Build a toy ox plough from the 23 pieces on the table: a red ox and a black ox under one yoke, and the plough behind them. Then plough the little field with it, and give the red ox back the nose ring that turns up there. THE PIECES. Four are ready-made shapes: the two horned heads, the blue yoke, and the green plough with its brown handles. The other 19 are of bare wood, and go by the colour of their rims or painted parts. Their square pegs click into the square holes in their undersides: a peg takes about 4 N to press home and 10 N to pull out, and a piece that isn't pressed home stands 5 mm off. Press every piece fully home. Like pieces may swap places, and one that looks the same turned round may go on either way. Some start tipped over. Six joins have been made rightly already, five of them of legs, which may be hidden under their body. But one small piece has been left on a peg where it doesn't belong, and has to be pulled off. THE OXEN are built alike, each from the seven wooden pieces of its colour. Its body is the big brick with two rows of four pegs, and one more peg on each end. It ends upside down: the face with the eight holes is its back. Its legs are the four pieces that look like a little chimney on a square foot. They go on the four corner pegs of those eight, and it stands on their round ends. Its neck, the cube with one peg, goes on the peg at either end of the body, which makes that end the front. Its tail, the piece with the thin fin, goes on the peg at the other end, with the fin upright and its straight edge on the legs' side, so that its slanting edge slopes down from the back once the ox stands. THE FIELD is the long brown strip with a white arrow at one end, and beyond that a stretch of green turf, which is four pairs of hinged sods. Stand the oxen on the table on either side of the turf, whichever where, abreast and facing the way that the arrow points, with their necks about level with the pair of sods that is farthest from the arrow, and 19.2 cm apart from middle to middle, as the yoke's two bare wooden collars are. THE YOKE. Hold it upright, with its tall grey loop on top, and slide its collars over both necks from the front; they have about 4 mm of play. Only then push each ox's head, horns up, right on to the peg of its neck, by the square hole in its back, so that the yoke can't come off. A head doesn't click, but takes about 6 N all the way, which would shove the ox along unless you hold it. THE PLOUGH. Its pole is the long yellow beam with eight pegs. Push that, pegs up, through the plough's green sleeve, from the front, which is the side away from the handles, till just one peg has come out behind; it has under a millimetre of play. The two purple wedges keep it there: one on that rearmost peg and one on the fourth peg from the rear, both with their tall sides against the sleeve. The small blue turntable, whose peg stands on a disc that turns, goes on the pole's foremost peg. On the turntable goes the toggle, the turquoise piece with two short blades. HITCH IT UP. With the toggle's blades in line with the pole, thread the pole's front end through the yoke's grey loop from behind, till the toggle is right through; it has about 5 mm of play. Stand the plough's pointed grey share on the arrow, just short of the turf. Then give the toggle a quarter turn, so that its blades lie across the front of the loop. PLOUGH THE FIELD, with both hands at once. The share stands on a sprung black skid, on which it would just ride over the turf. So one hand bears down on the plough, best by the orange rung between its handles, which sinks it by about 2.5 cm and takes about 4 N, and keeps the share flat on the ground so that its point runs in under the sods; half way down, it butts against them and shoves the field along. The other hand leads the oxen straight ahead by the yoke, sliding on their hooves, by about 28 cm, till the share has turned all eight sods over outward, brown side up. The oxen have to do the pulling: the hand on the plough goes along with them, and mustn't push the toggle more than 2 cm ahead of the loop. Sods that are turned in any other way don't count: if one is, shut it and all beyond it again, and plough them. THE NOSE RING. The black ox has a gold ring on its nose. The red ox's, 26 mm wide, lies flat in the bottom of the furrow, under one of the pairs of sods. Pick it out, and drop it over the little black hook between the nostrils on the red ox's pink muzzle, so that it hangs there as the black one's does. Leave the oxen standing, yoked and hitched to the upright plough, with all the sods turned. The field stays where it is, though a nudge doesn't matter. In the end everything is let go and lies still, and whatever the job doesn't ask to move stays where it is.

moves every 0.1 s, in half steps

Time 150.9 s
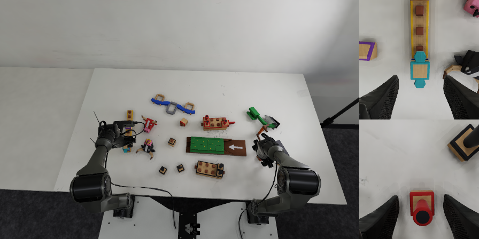C561 R602747333525596512537502407060 L428731345498599515600501506060

R502506496
R502504499
R502504499
R500504497
R502504499
R502504499
R502504499
R500504497
R502504499
R502504499
R502504499
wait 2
R500502497497498500460
R500502497497498500460
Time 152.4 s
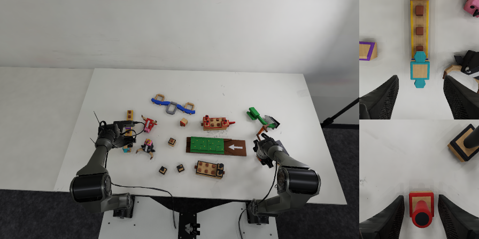C561 R603748332525596512537502407038 L428731345498599515600501506060

R500502497500500500460
R499502498500500500470
R500502497500500500470
R500502497500500500470
R500502497
R499502498
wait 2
R498472501500498500490
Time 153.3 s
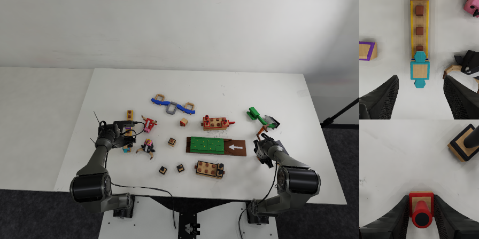C561 R603748332525596512537502407031 L428731345498599515600501506060

R497442505500496500490
R487424534503482500490
R478420558504472499490
R469434572504464499490
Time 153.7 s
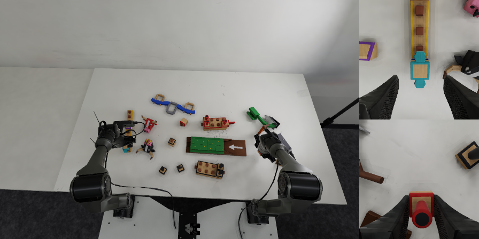C561 R601738339525596516546503411031 L428731345498599515600501506060

R463442575506462501490
R464456563503466500490
R460464562500466500490
R456466563500464500490
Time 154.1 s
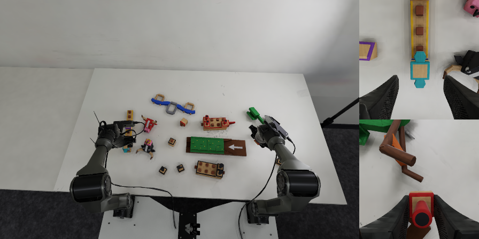C561 R597732349522595523560505420031 L428731345498599515600501506060

R459470554500468500490
R455470555500464500490
R449472558500462500490
R454474548500466500490
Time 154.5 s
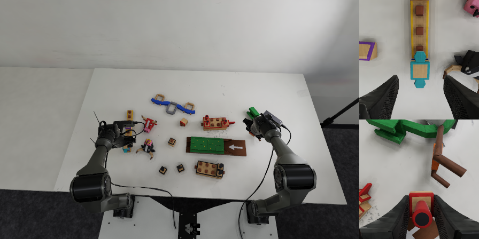C561 R590727360517594528576506436031 L428731345498599515600501506060

R448476551500464500490
R444476554497462500490
R451480544497468500490
R445482543497464500490
